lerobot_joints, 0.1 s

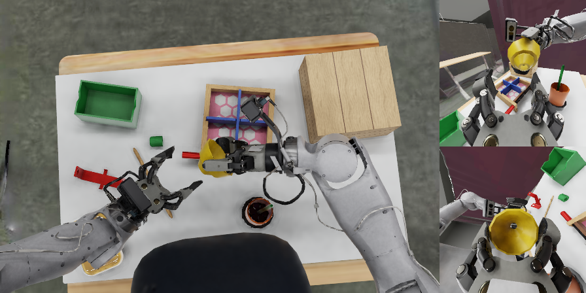R joints -76 -66 68 -91 2 -20 62, 355 -2 228, 10 98 -17, 41 -20 -89, 97. L joints 41 -52 20 -78 37 15 67, 345 47 203, 54 -81 24, -81 -57 -10, 75. Camera 186 -9 1345, 17 -1 -99, -8 -100 0
{"right_j1.pos": -75.9, "right_j2.pos": -66.2, "right_j3.pos": 67.9, "right_j4.pos": -90.8, "right_j5.pos": 2.3, "right_j6.pos": -20.2, "right_j7.pos": 62.1, "right_grip.pos": 81, "left_j1.pos": 41.5, "left_j2.pos": -52.3, "left_j3.pos": 20.2, "left_j4.pos": -77.6, "left_j5.pos": 37.4, "left_j6.pos": 14.9, "left_j7.pos": 66.7, "left_grip.pos": 62}

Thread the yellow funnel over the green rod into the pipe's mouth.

{"right_j1.pos": -76.6, "right_j2.pos": -63.1, "right_j3.pos": 67.9, "right_j4.pos": -95.2, "right_j5.pos": -1.1, "right_j6.pos": -20.0, "right_j7.pos": 62.6, "right_grip.pos": 69, "left_j1.pos": 44.6, "left_j2.pos": -52.2, "left_j3.pos": 18.2, "left_j4.pos": -80.2, "left_j5.pos": 31.2, "left_j6.pos": 15.2, "left_j7.pos": 65.1, "left_grip.pos": 55}
